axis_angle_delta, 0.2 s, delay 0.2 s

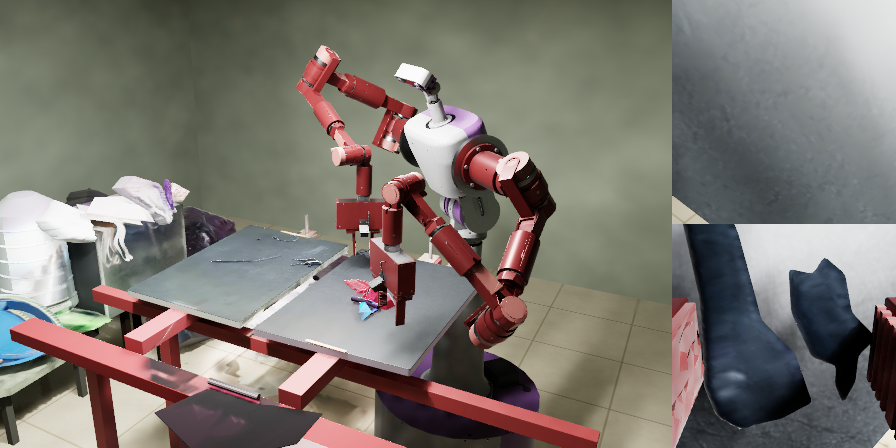R 276 -11 56, 2 4 -100, 95 -30 1, 41. L 372 407 78, -2 -1 -100, 0 -100 1, 92. Camera 973 1679 810, -32 -88 -34, -94 34 0

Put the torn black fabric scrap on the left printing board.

right position: -12.1 1.6 -1.7; rotation: -0.33 0.21 0.92 6.3; gripper: 0.0
left position: -0.2 0.1 -0.1; rotation: 0.51 0.52 -0.68 0.1
